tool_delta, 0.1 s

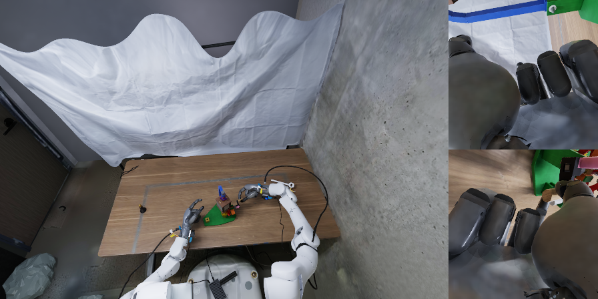R 66 1214 643, -56 61 -56, 28 -50 -82, 11, tips -64 -155 216, -65 -175 218, -31 -144 124, -10 -148 121, 4 -149 111. L -166 1162 580, 86 -28 43, -23 54 81, 76, tips -63 119 229, -62 209 230, -23 143 133, -4 147 129, 11 154 118. Camera 1311, -2 75 67, 100 3 0

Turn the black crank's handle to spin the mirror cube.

R503493502500500500489i500500500m500500500r500500500l500500500 L500500500500500500502t500500500i500499500m500500500l500500500
